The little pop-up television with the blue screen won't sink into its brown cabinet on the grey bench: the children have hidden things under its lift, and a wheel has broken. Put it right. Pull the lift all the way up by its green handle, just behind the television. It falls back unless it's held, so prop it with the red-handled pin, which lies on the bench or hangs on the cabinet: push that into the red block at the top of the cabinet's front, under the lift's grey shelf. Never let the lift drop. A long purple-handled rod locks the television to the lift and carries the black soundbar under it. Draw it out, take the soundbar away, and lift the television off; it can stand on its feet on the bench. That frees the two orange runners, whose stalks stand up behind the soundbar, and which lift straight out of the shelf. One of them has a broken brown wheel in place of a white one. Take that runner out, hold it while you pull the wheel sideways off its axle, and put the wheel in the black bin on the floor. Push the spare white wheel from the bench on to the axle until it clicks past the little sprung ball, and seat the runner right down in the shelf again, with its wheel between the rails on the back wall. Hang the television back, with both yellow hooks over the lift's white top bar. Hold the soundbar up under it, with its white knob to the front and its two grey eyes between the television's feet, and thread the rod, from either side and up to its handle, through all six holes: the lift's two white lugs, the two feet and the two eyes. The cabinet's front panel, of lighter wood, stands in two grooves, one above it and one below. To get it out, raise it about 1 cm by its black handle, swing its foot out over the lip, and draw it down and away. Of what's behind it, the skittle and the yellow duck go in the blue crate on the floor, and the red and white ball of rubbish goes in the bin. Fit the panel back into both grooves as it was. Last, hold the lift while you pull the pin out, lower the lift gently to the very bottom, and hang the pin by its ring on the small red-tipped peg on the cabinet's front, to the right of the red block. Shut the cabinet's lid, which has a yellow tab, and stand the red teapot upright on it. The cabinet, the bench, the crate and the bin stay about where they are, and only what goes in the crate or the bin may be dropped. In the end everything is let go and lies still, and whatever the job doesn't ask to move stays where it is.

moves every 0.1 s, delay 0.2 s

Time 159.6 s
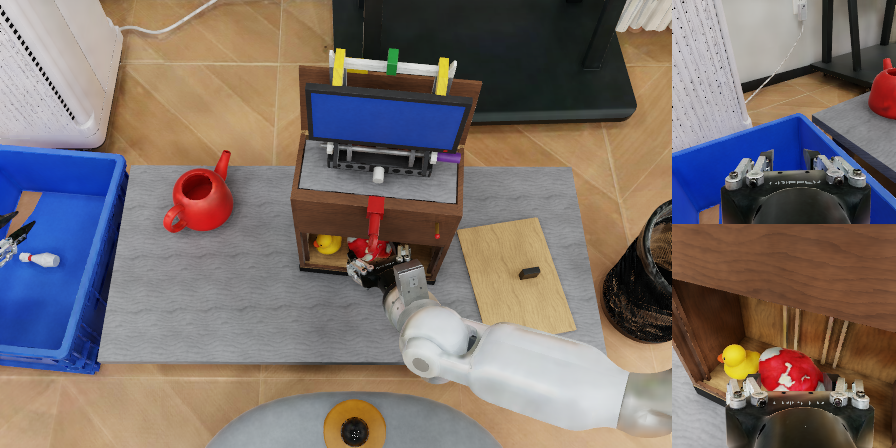C566 R510755354474561575595500532068e609678263 L353746364536542583589510456036e379661252

R513487478500495500460
R517490471500494500460
R517490469500493500460
R516490468500493501490
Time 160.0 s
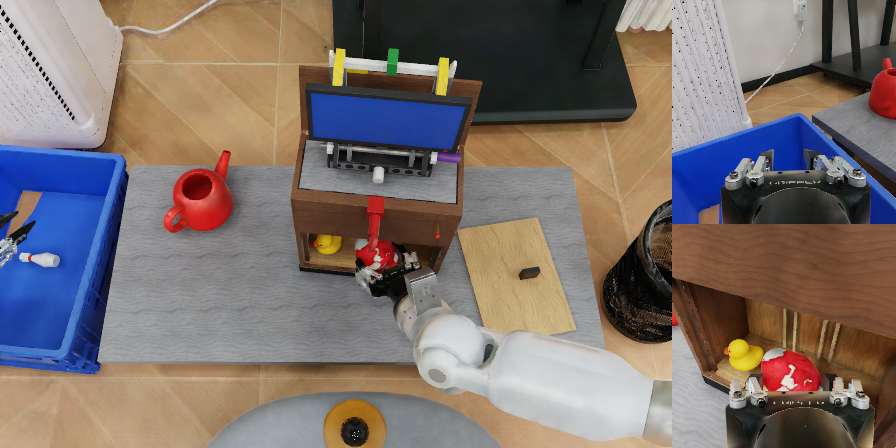C566 R515751346471561573593500537065e615673259 L353746364536542583589510456036e379661252

R517490469501494501490e526482475
R519488472501495500490e524481475
R522485475500496500490
R529474484501500500490
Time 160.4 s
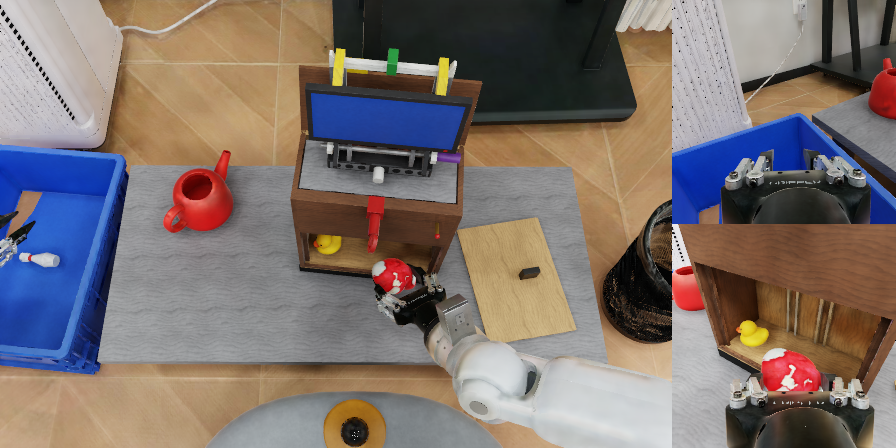C566 R522748334464561570589500546064e626665251 L353746364536542583589510456036e379661252

R534467489501504500490
R535464492501505500490
R535464493501504500490
R533469495501504500490
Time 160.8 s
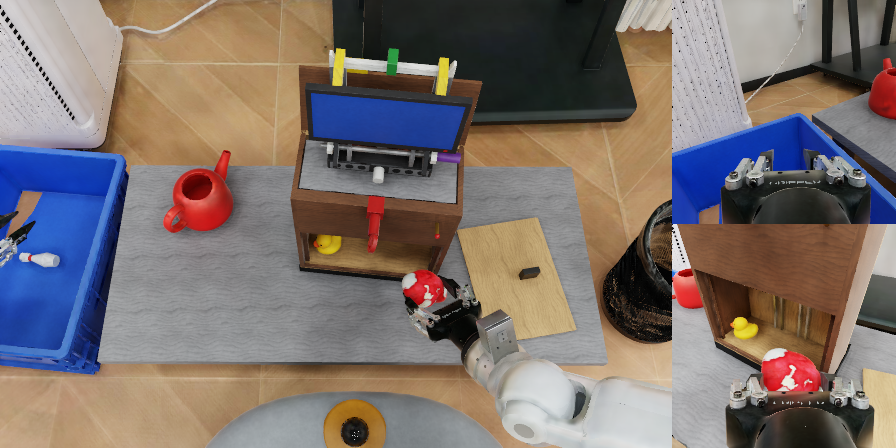C566 R535737328467562571590499543064e635653242 L353746364536542583589510456036e379661252

R530473497502503500490
R530478499502502501490
R532481500501502500490
R535485503501503499490
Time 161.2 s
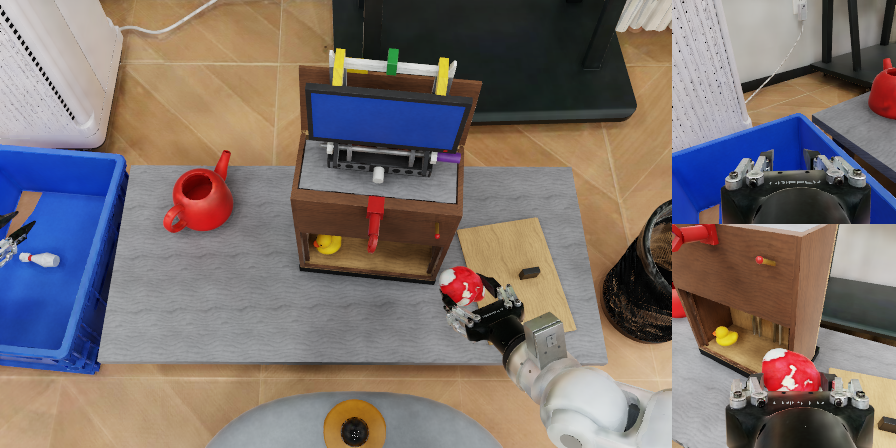C566 R548728326469561573592499539064e641639234 L353746364536542583589510456036e379661252

R534486506
R535490508
R538492510501502499490
R538492510501503499490
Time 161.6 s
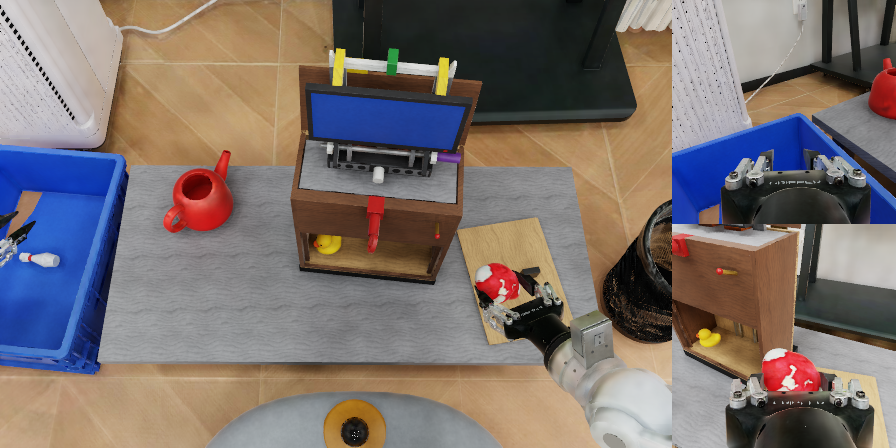C566 R562724326471561574593499538063e644628228 L353746364536542583589510456036e379661252

R537492510
R537493510502502500490
R539493510
R538495509501502499460
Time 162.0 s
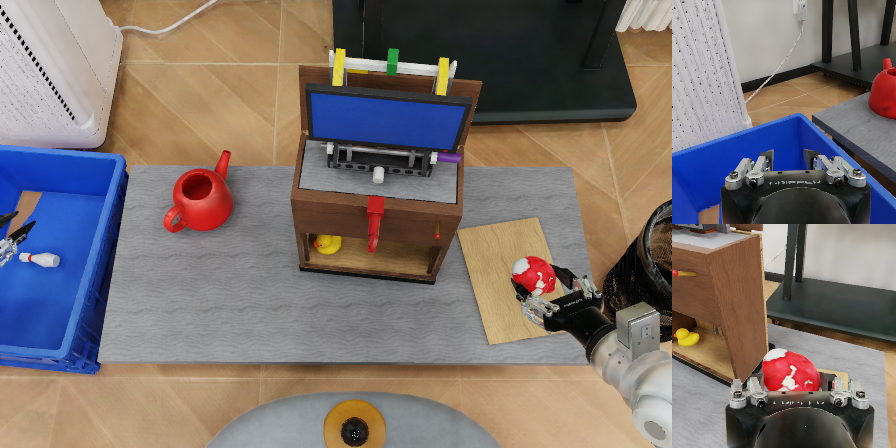C566 R576722329473560575594499535057e644620223 L353746364536542583589510456036e379661252

R539495510502502499462
R537495510502502500475
R500500500500500500489
R500500500
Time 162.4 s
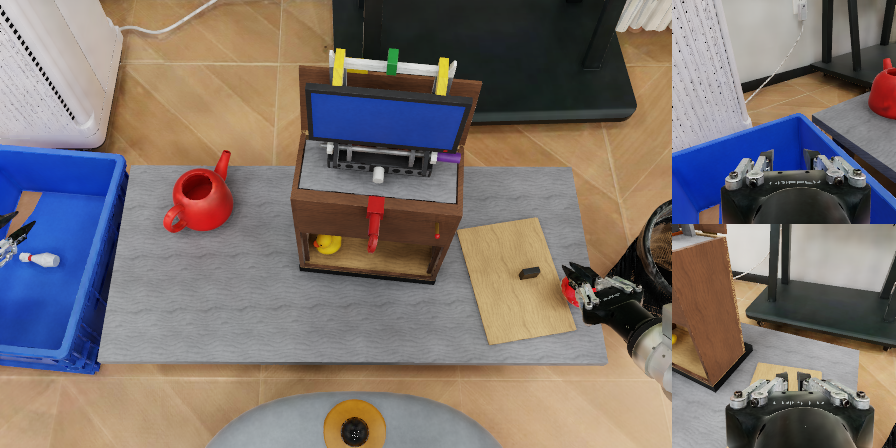C566 R590722331474560576594499533000e644615220 L353746364536542583589510456036e379661252

R497498500
R509498503
R500497502
R499497501
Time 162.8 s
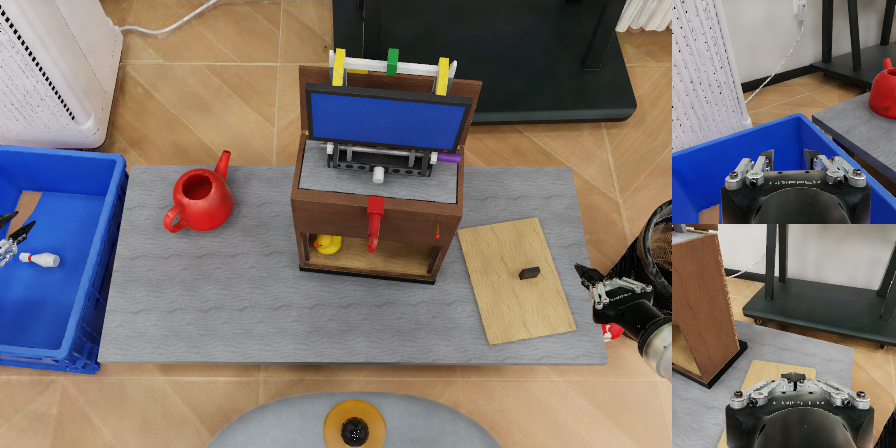C566 R591723331474560575594498534000e644614220 L353746364536542583589510456036e379661252

R499497501
R499497501
R499497501
R500498501
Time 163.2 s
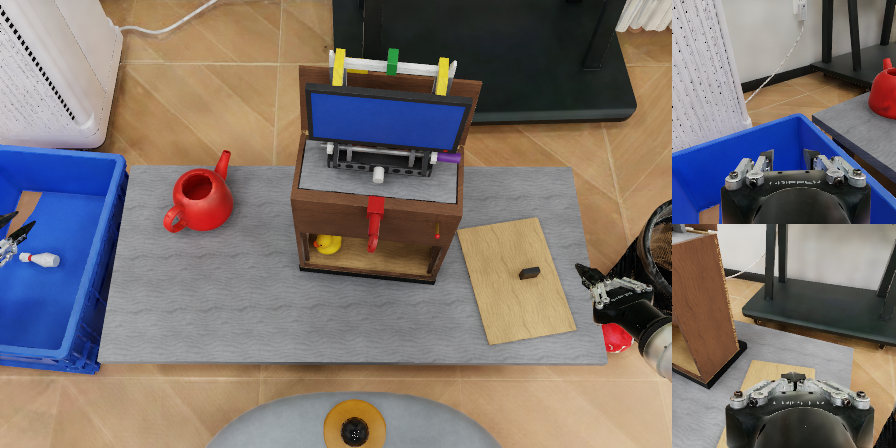C566 R590722331474560575594498534000e644614220 L353746364536542583589510456036e379661252

hold
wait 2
R505506498499495495531
R510512495499489489531
R516514496499487486540
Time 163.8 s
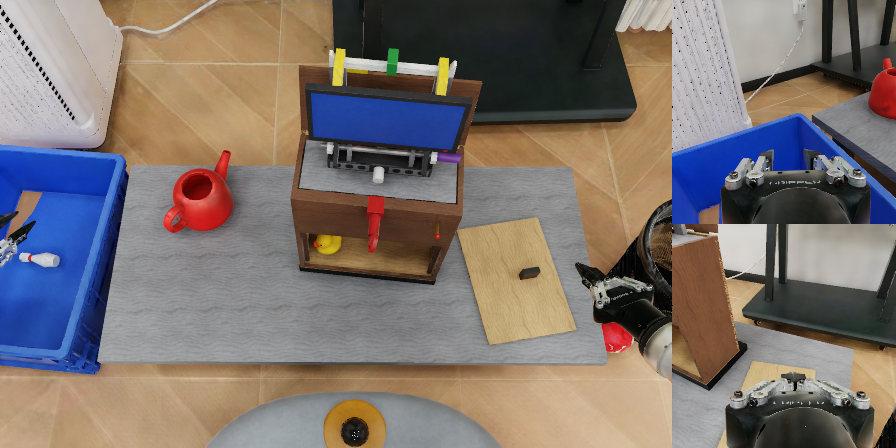C566 R590723331473561574593497537006e644614220 L353746364536542583589510456036e379661252

R516515495498486486538
R516514496498486486540
R517514496498487486540
R516514496498487486528
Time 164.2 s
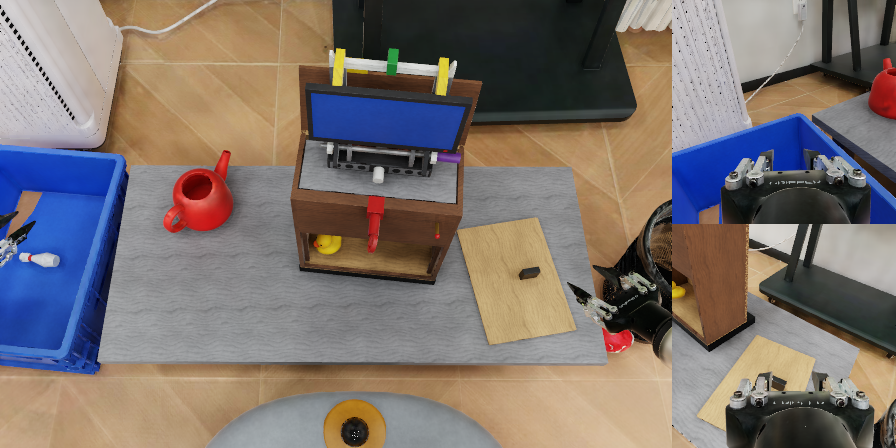C566 R596728328471569567580480556061e644614220 L353746364536542583589510456036e379661252

R515515496499486487514
R514515496499486487500
R515516495498486487500
R515516496498486487500
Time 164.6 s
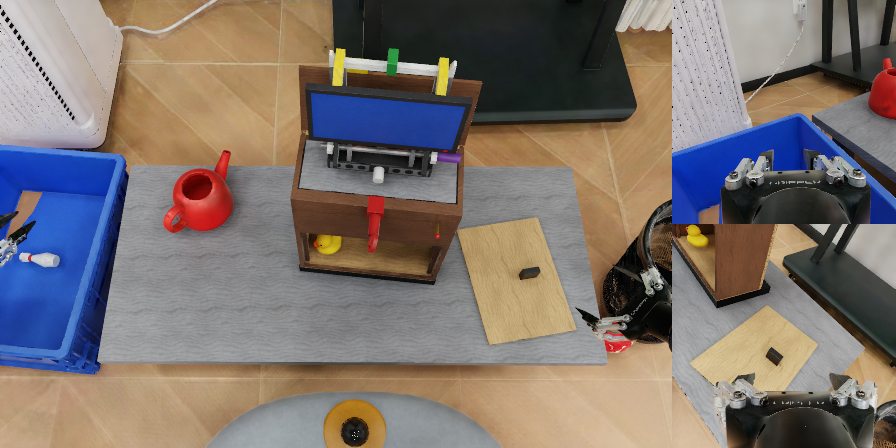C566 R602734326472576559562467572089e644615220 L353746364536542583589510456036e379661252

R516516496498487487500
R516516496498487487500
R516516496498486487500
R516517496498486487500
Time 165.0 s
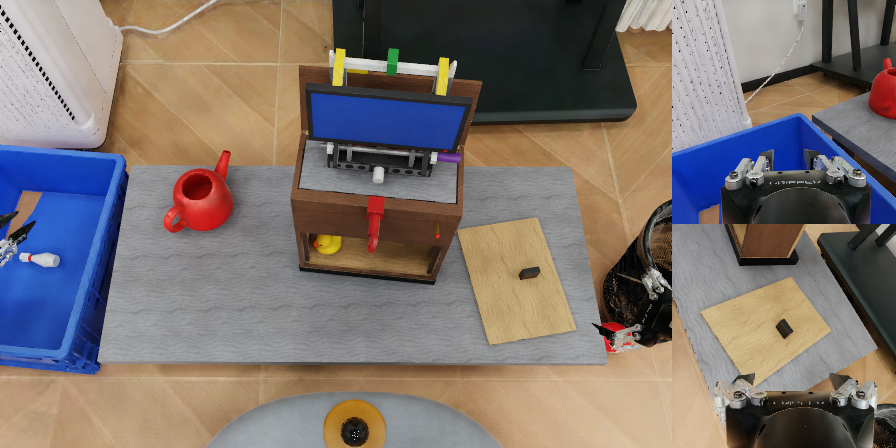C566 R608740323476583550538460583089e644618222 L353746364536542583589510456036e379661252

R516517495498486487500
R516518495498486487500
R516518495499486487500
R516518495498486488500
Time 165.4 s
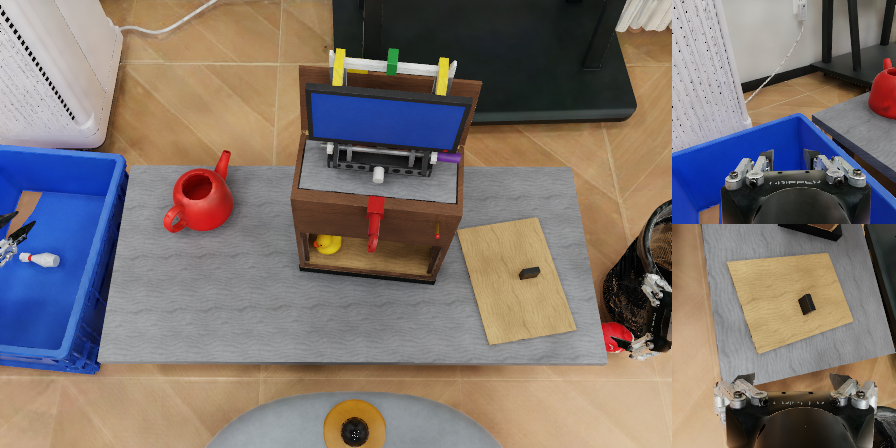C566 R616747321483589543511458590089e644621224 L353746364536542583589510456036e379661252

R517520493497486488500
R518520494498486487500
R517520493498485487500
R515519493498487489500
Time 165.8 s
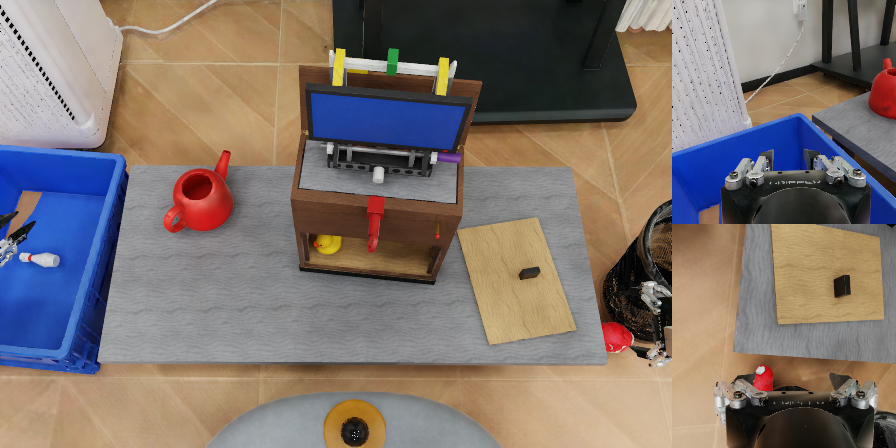C566 R623754319492592538484461591089e644624226 L353746364536542583589510456036e379661252

R514517494498489491500
R511514494498491492500
R506509496499496496500
R504508496499496497500
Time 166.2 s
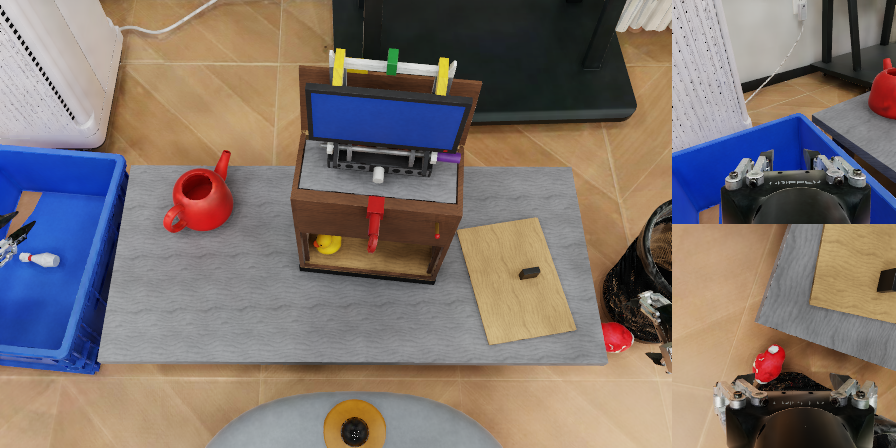C566 R629759318499594535463467587089e644627228 L353746364536542583589510456036e379661252

R506508496499495496500
R504509496499496496500
R504508496499496496500
R504508496499496496500
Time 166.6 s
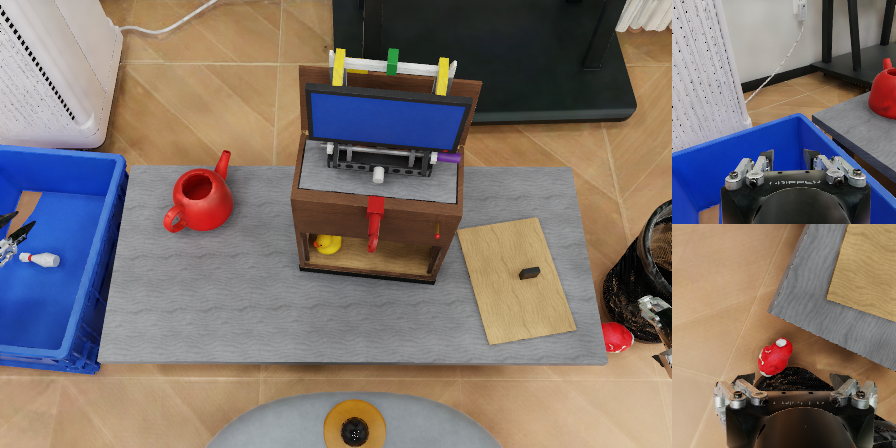C566 R631761317502594535457469585089e644628229 L353746364536542583589510456036e379661252

R505508496499496497500
R504508496498496497500
R502505497499498498500
R499503499
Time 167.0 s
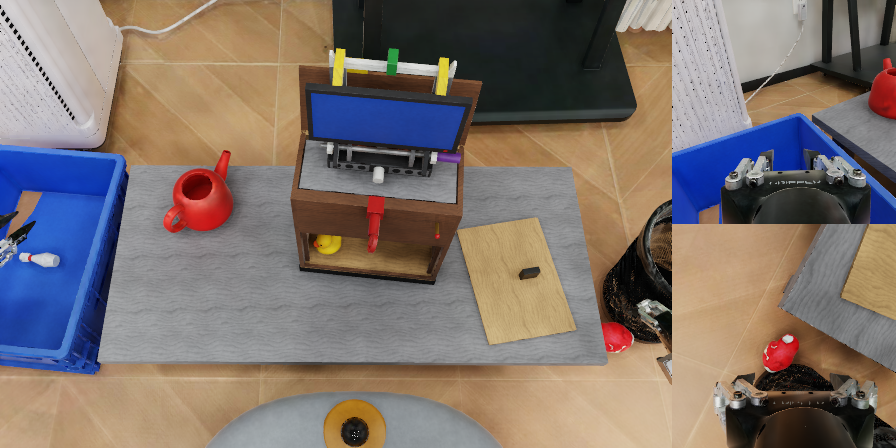C566 R633764316505594534451473583089e643629229 L353746364536542583589510456036e379661252

R499502499
R499502499
R499502498
R499502498
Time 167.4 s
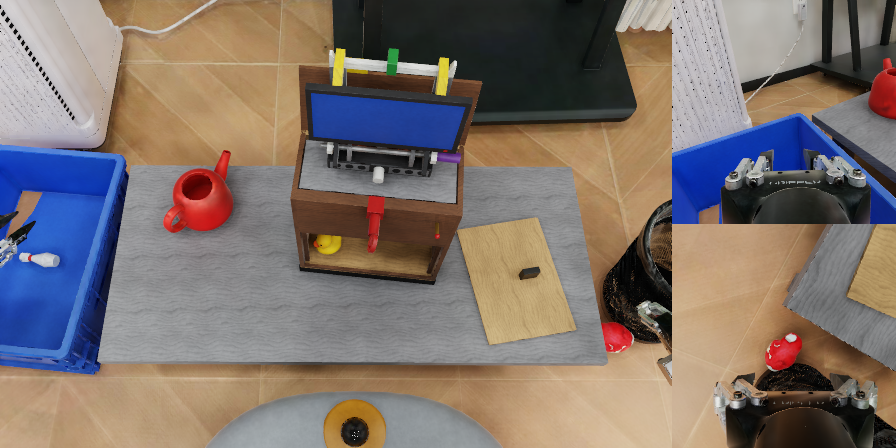C566 R633764316505594534450473583089e643630230 L353746364536542583589510456036e379661252

R499502499
hold
hold
hold
hold
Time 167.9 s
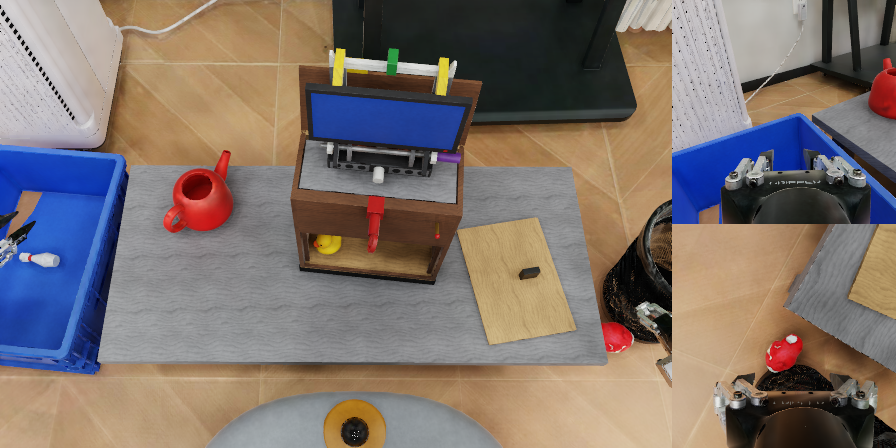C566 R633764316505594534450473582089e643631230 L353746364536542583589510456036e379661252

R499513503500506499500
R497526507500513498500
R493534506499515499495
R495534506500516499495
R499533506500513499500
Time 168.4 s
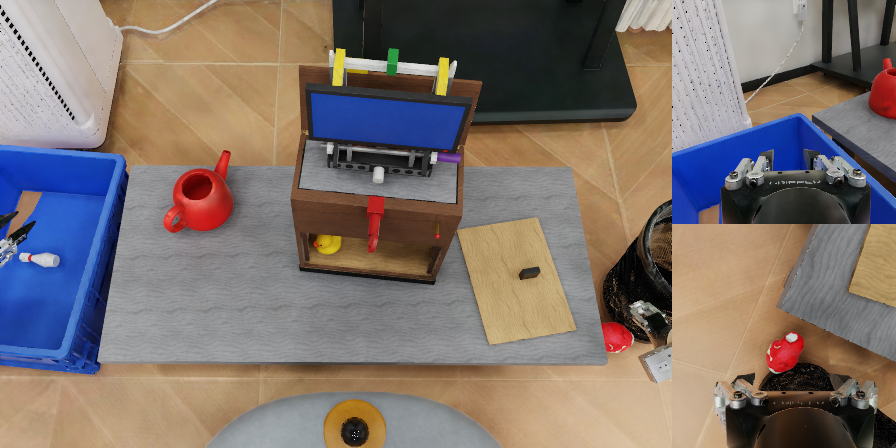C566 R632773318512594533462474589088e641637234 L353746364536542583589510456036e379661252

R499533506499509499500
R504532509500505499500
R505531508
R506520503
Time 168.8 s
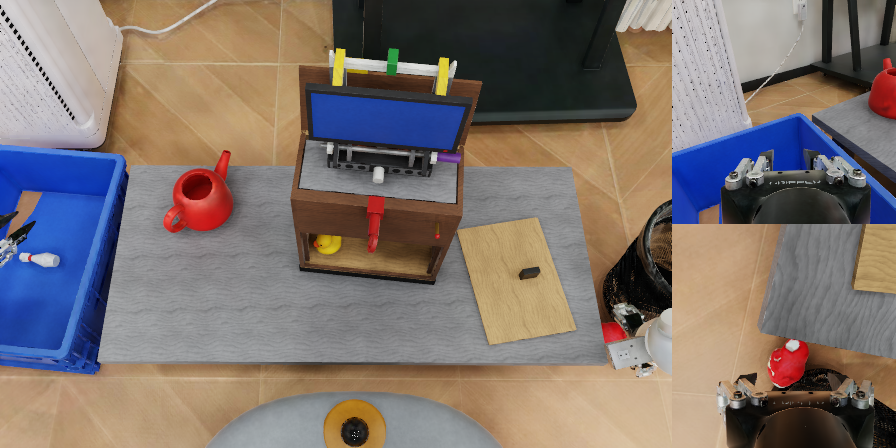C566 R631786322518593531474474593085e638648240 L353746364536542583589510456036e379661252

R505516503e493515502
R504516506e492516503
R503516505
R504512504
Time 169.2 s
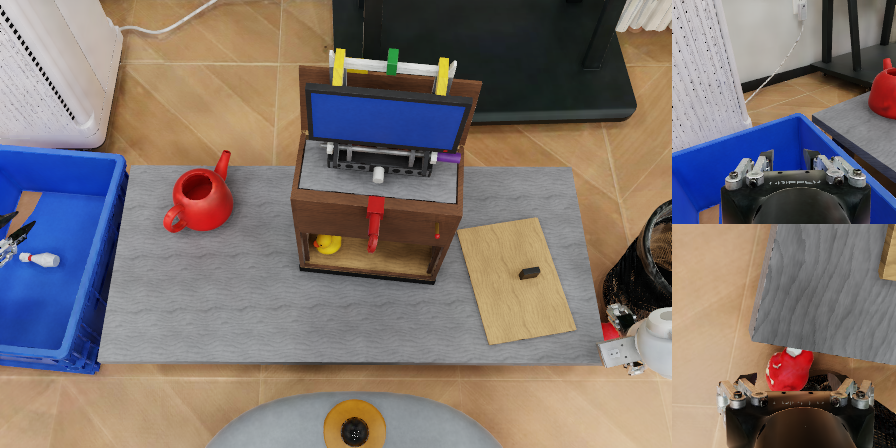C566 R633794323518593531475474593085e634655243 L353746364536542583589510456036e379661252

R504510504
R502508503
R502507502
R502507502
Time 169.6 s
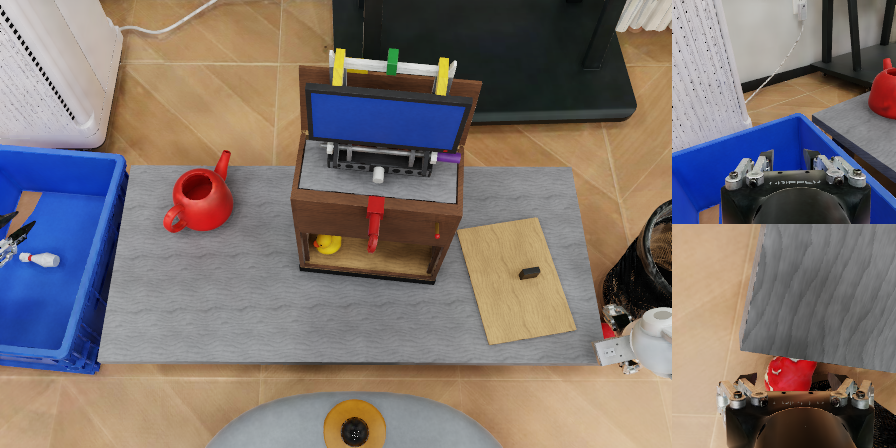C566 R634798325518593531475474593085e632659245 L353746364536542583589510456036e379661252

R502507502
R502506502
R501504501
R501502501
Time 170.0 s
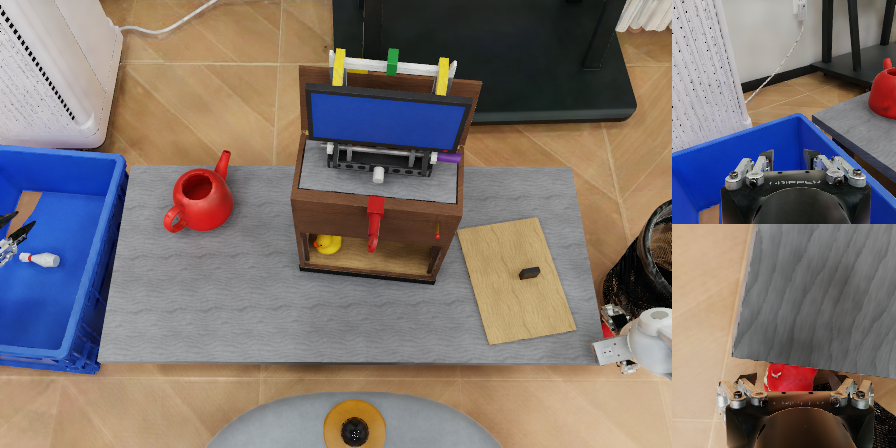C566 R634801325518593531475474593085e630661246 L353746364536542583589510456036e379661252

R500501501500500500460
R500500501500500500460
R500500501500500500460
R500500500500500500460
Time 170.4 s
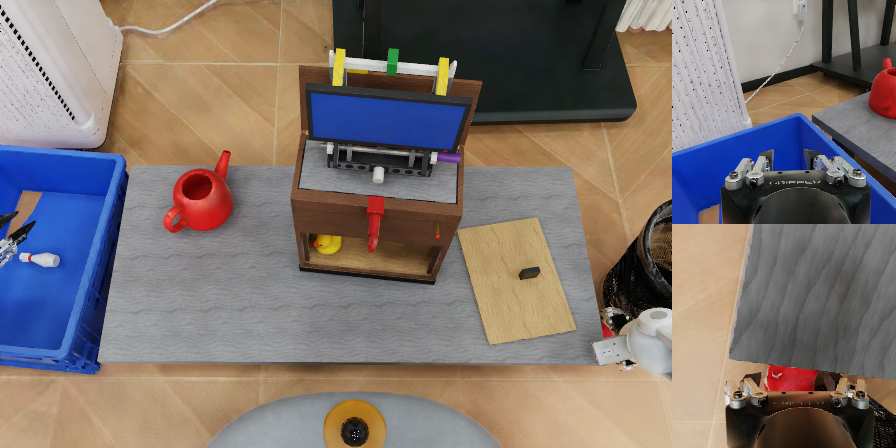C566 R634801326518593531475474593056e630662246 L353746364536542583589510456036e379661252

R500500500500500500460
R500499501500500500460
R499491495
R498483490
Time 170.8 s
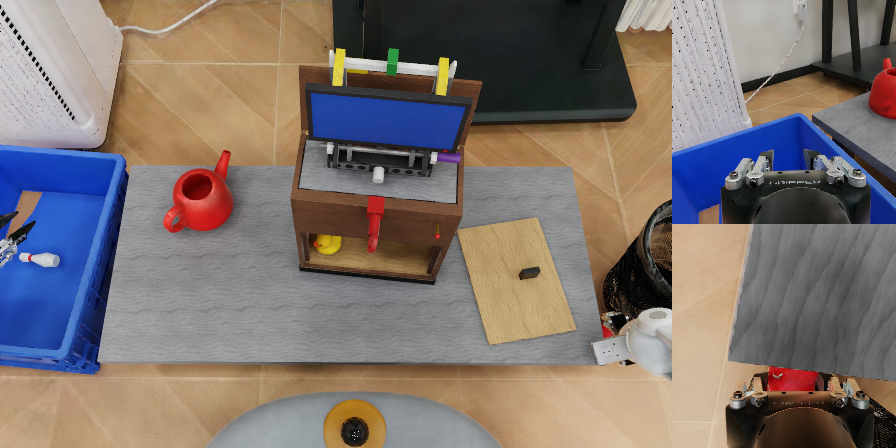C566 R634801326518593531475474593056e631661245 L353746364536542583589510456036e379661252

R499472486
R498464485
R498456486
R499453486
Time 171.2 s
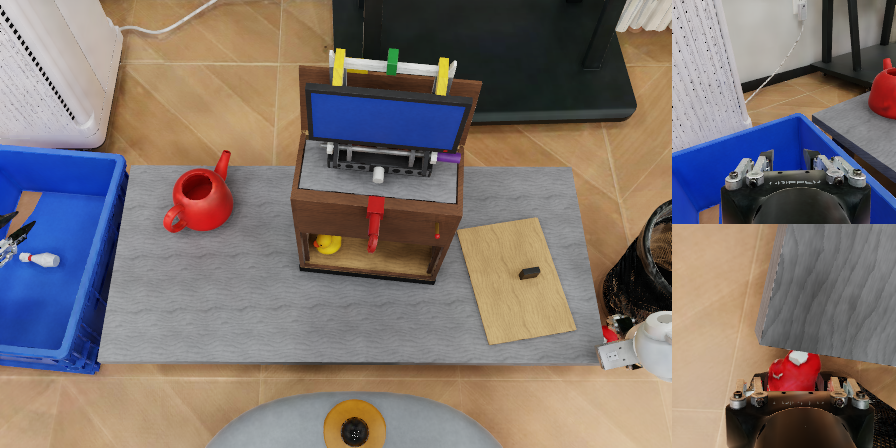C566 R634791321519593531475474593056e635653241 L353746364536542583589510456036e379661252

R499452487
R499452487
R496450487
R495449485501501500490
